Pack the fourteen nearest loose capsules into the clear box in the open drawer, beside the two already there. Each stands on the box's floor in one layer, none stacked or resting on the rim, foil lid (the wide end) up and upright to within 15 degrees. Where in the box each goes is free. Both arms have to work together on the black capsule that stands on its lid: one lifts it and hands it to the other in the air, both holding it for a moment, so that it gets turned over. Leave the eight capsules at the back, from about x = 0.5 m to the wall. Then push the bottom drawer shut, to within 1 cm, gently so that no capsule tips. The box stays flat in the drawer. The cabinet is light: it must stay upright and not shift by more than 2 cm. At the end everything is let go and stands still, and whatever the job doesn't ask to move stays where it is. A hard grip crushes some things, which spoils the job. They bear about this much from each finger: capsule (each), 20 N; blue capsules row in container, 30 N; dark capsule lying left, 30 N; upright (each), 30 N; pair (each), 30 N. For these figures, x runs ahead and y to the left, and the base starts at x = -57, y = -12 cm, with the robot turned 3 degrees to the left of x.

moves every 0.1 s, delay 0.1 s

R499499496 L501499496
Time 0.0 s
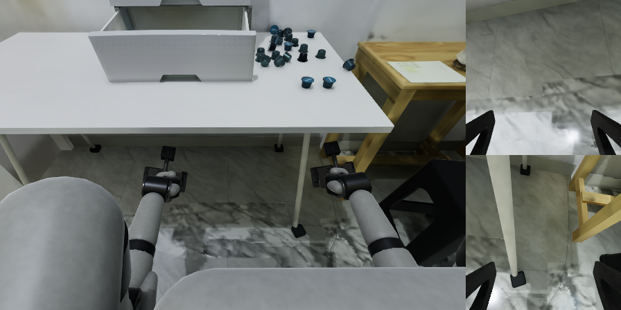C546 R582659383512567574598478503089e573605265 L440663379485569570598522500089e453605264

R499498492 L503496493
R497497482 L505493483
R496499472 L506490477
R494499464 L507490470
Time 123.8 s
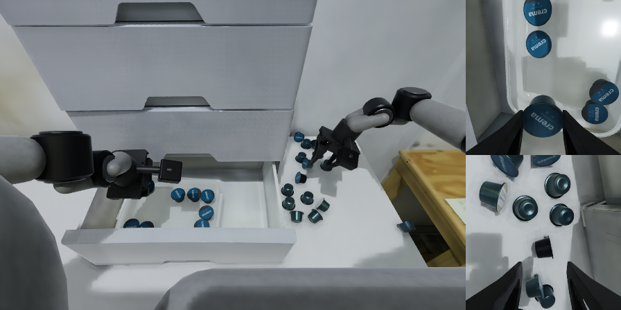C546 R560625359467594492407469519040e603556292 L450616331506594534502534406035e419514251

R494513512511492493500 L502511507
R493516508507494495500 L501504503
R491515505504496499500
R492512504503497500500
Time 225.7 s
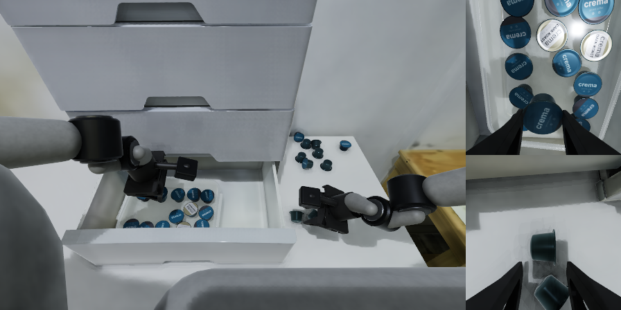C546 R548640329450582528513475596040e615533282 L457618330507599514502513401036e419518261

R493510503 L501520502
R494512502 L502523501
R495512501e490504514 L503521501
R497508501e490499513 L502515501
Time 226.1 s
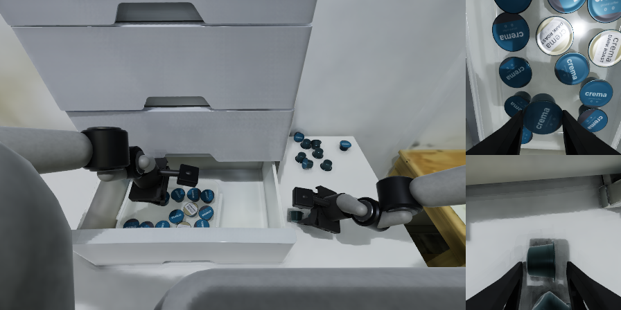C546 R546643330450582528513475596040e613536285 L457626331506599514502513401036e419522264

R496504501 L502512501
R497502501 L502511502
R498501501 L502510501
Re494495506 L502506500
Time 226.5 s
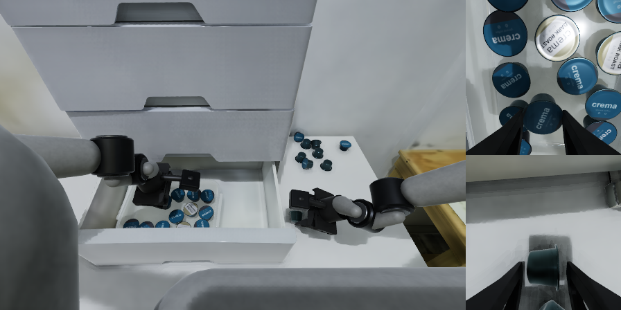C546 R545646330451583528513475596040e611536288 L457631331506599513502513401036e420525267

R499499501500499500495e494493507 L501505501
R500499500500499499495 L500506501
R503499501500500499495 L501508500
R502499501500500499495 L501506500
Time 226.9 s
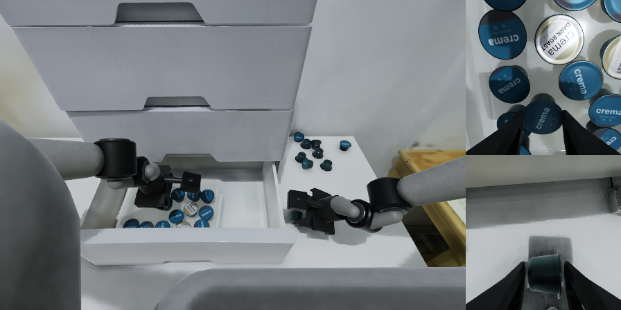C546 R543646330450582527512475596035e609536290 L457633332506599513502513401036e420527268

R502499500500500499495 L501505500
R501499501500500500495 L501502500500500500514
R500499500500500500495 L501502500
R500500500500500500495e496496504
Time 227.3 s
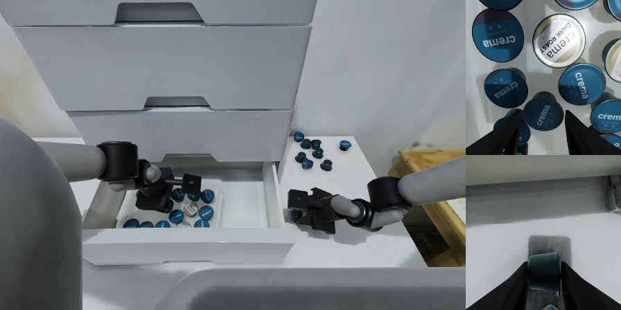C546 R544645331450582528512475596027e609535290 L457634332506599513502513401048e420527269

R500500500500500500495e496496504 L501501499500500500495
R500500500500500500495 L501500499500500500495
R500500500500500500495
R500499500500500500495
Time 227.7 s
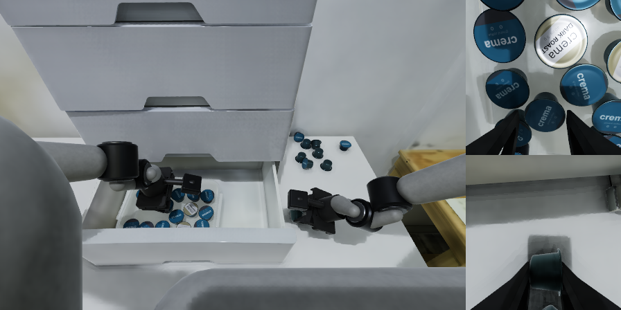C546 R544646331450582528512475596025e608535291 L457634332506599514502514401044e420528269

R500499500500500500508
hold
hold
R501495499500499500500 L500495499
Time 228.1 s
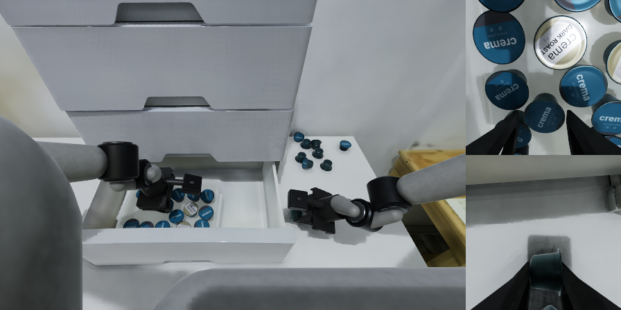C546 R544646331450582528512475596025e608534291 L457635332506599514502513401044e420527269

R502491499501498500500 L500492498
R503481498503494500500 L499482496
R503473495505491500500 L498473495
R506465495507487499500 L497462494
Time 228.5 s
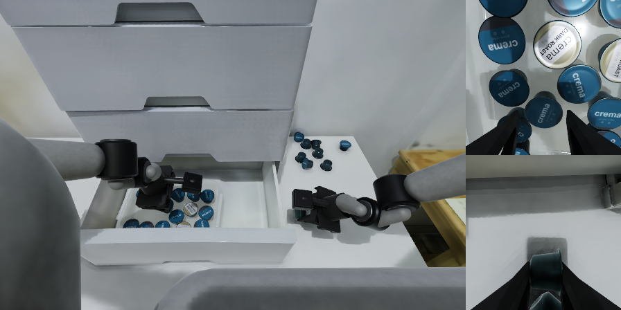C546 R547641330450582528506472596025e609528289 L458629331507599514501514401044e420524266

R507460494509484499500 L497457492
R508460493510483499500e504465481 L499454491
R509463492511483499500e501467481 L500454491500499499500
R508466491510482500500 L511460491498500496500
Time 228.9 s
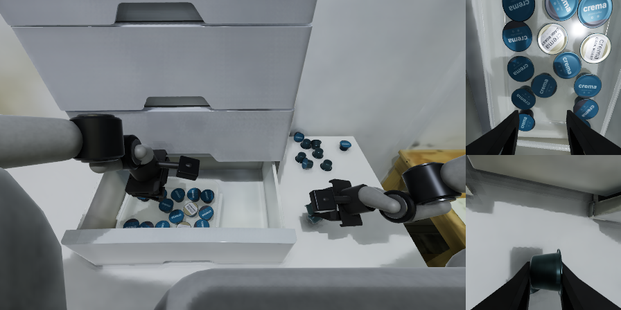C546 R552628325446580526484460590025e608515284 L459612328507599514501514401044e420515258

R508467491511482499500 L519465492497502493500
R509472492510484498500e473465506 L529472495497504490505
R510478489508485497500e482474499 L532478495497503489505
R506481491507488499500 L530485495497503490500
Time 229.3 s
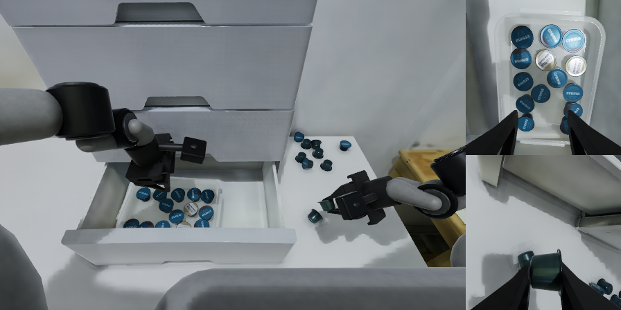C546 R556617322441577523465449578025e602503283 L469602327520598510500510401048e420511254

R504481492506488498500e494484492 L533487495497504490500
R504481492506488498500e507486486 L536488495496505489500
R502479492507488500500 L539487495496505488500e501499512
R497480495507487500500 L537487496496505488506
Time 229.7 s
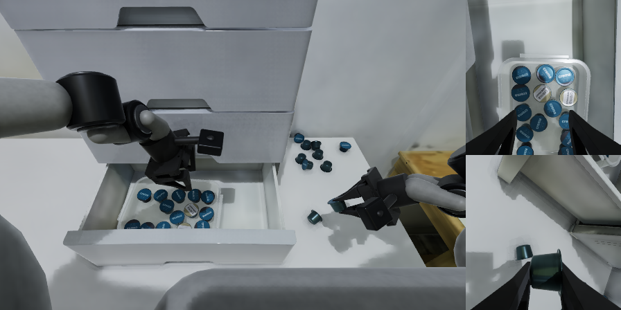C546 R560612319439577520451444566025e602500278 L482599326534594505495507400048e420512257

R493481497507488500500e528503464 L537488496496505488506
R492482497507488499500e542514450 L537488496496504488500
R488485501506492502500 L522492497497503493500
R486485504506491501500 L522492497497503493500
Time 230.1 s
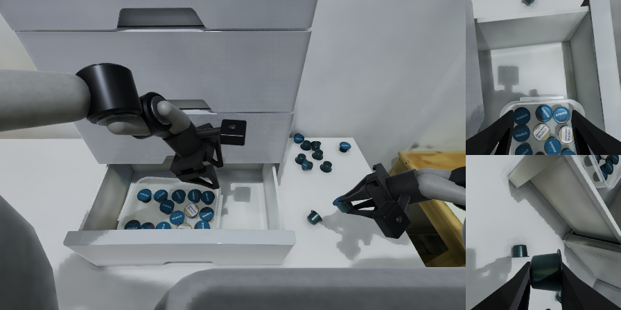C546 R561602317438576519444440557025e611495268 L496589326547588498489504401053e421508264

R485487502506489499500 L529490498497503490500
R483485502507487499500e517515482 L537488497496504488500
R487488502505492501500 L522493498497502493500
R488490503505492500500 L521493499498503493500
